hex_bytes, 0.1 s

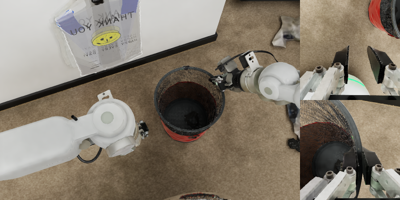R 215 934 469, -39 82 42, 82 10 57, 7. L -35 832 227, 13 98 16, 89 -19 42, 29. Camera 1215, 0 92 39, 100 0 0

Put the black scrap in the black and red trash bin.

84689A8247EB7F9812FF3800800800800800800B0E
